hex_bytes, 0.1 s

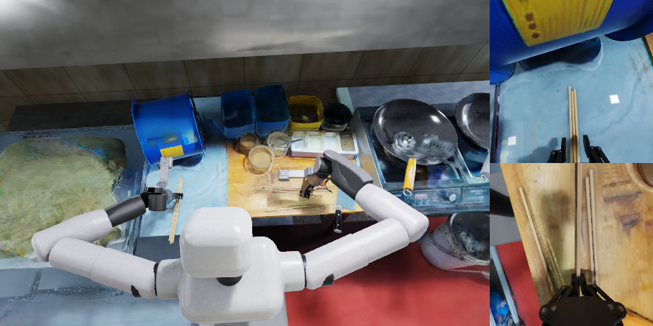R 222 1165 520, -17 98 3, 14 0 99, 5. L -321 1158 512, 2 91 42, 100 0 -4, 29. Camera 1193, -2 87 50, 100 2 0

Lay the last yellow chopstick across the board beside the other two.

7CD8077FB8058037F4FFF80080080080080080097B
